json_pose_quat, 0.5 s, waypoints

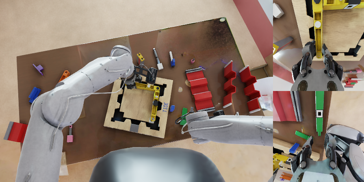R 294 -259 64, 9 -24 -97, -96 -28 -2, 39. L 498 35 69, -5 -25 -97, -99 16 1, 22. Camera 190 16 1005, 28 1 -96, 4 -100 0
{"right": {"position": [0.294, -0.259, 0.064], "rotation": [0.070, 0.794, -0.594, 0.110], "gripper": 0.039}, "left": {"position": [0.498, 0.035, 0.069], "rotation": [0.099, 0.643, -0.755, 0.081], "gripper": 0.022}}

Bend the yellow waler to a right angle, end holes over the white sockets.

{"right": {"position": [0.292, -0.261, 0.063], "rotation": [0.073, 0.793, -0.596, 0.109], "gripper": 0.040}, "left": {"position": [0.499, 0.034, 0.060], "rotation": [0.108, 0.631, -0.761, 0.103], "gripper": 0.000}}
